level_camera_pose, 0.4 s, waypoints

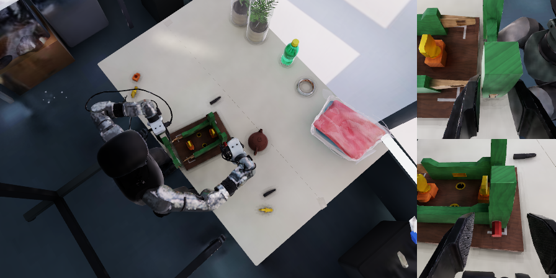R 71 1179 299, -44 49 75, 86 0 51, 56. L -192 1186 308, 38 62 -68, -87 0 -49, 26. Camera 1257, -1 97 26, 100 1 0
R518795325456549575586500551056 L452796327538562432413500451026

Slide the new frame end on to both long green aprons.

R515798329456550575586500550056 L452796327538562432413500451000
